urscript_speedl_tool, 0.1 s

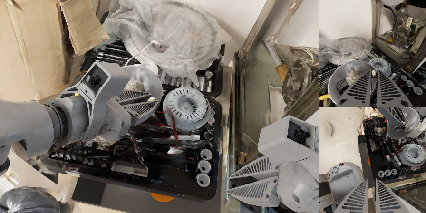R 195 477 154, -35 93 14, 37 0 93, 19. L 29 478 334, 59 55 58, 70 0 -72, 15. Camera 628, 9 83 56, 99 -11 0

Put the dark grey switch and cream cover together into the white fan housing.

speedl(in_tool([0.000, 0.000, 0.000, 0.00, 0.00, 0.00]), a=5) # right
rq_move(214) # right
speedl(in_tool([0.000, -0.016, 0.011, 0.00, 0.00, 0.00]), a=5) # left
rq_move(229) # left
